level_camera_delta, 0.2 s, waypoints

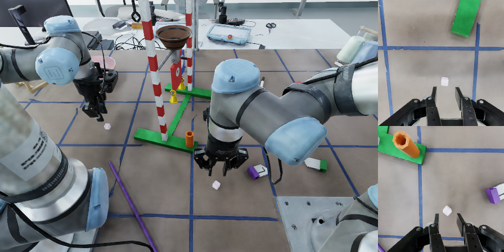R 71 503 296, -2 100 0, 100 2 1, 37. L -322 506 533, 0 100 0, -2 0 -100, 38. Camera 579, -1 73 68, 100 2 0

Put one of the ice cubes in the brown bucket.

R503503490499503498501 L500500500500500500500
